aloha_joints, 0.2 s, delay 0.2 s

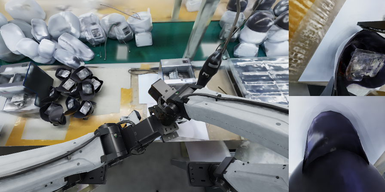R joints 42 92 51 -44 -16 110, 170 -46 33, -14 25 -96, -92 -38 3, 96. L joints -65 81 36 -16 -4 -103, 142 -20 45, 27 -42 -87, 56 -66 49, 3. Camera 63 2 543, 44 2 -90, 1 -100 -2
[-1.138, 1.407, 0.634, -0.280, -0.062, -1.806, 0.03, 0.728, 1.614, 0.882, -0.775, -0.281, 1.920, 0.97]

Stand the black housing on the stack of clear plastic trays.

[-1.138, 1.407, 0.634, -0.280, -0.062, -1.806, 0.00, 0.717, 1.611, 0.872, -0.744, -0.269, 1.917, 0.98]
